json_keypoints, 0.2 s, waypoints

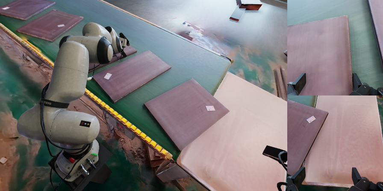R 353 -348 361, 48 0 -87, 2 -100 1, 89. L 759 708 17, 52 9 -85, -22 -94 -24, 89. Camera -3 1 788, 52 28 -81, 59 -80 10
{"right": {"points": [295.3, -348.4, 466.4, 352.4, -293.9, 360.9, 354.4, -403.1, 362.0]}, "left": {"points": [696.0, 696.7, 118.4, 746.4, 656.4, 3.5, 770.7, 759.5, 29.8]}}

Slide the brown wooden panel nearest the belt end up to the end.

{"left": {"points": [684.6, 750.0, 119.5, 738.3, 713.0, 4.9, 755.9, 817.4, 31.5]}}
